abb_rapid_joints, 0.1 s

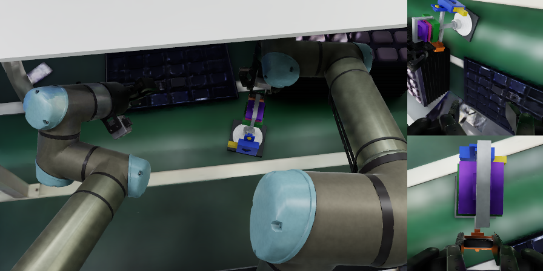R joints 81 -72 92 -108 -89 10, 598 -217 177, -5 3 -100, 32 95 1, 39. L joints 67 -93 121 -162 -106 -43, 552 98 295, 50 -50 -71, -8 79 -61, 65. Camera 72 2 1024, 43 -5 -90, -11 -99 0
T_ROB_R: MoveAbsJ [80.6,-71.9,92.3,-107.7,-89.4,10.1], vmax, fine, tool0;
T_ROB_R: g_MoveTo 39.4;
T_ROB_L: MoveAbsJ [67.1,-92.6,121.3,-162.2,-105.8,-43.1], vmax, fine, tool0;
T_ROB_L: g_MoveTo 64.6;

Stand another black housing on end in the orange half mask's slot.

T_ROB_R: MoveAbsJ [80.6,-71.8,92.5,-107.8,-89.4,10.1], vmax, fine, tool0;
T_ROB_R: g_MoveTo 29.4;
T_ROB_L: g_MoveTo 64.5;
